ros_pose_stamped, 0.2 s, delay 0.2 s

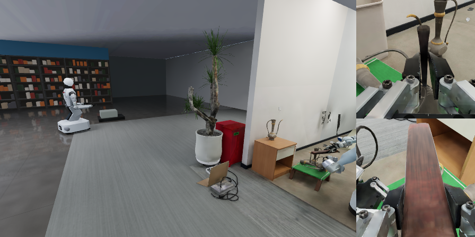R 405 -190 390, 43 75 -51, 87 -49 1, 40. L 396 -188 293, 64 -74 -19, -76 -65 0, 10. Camera -285 2298 1271, 83 -50 -24, -51 -86 0
right_pose: {position: {x: 0.4045, y: -0.1904, z: 0.3904}, orientation: {x: -0.748, y: -0.441, z: -0.431, w: 0.247}}
right_gripper: {position: 0.0398}
left_pose: {position: {x: 0.3962, y: -0.1879, z: 0.2931}, orientation: {x: 0.703, y: -0.321, z: 0.577, w: 0.265}}
left_gripper: {position: 0.0098}

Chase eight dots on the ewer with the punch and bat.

right_pose: {position: {x: 0.4045, y: -0.1908, z: 0.3905}, orientation: {x: -0.748, y: -0.440, z: -0.431, w: 0.248}}
right_gripper: {position: 0.0000}
left_pose: {position: {x: 0.3988, y: -0.1868, z: 0.2934}, orientation: {x: 0.702, y: -0.318, z: 0.579, w: 0.264}}
left_gripper: {position: 0.0000}
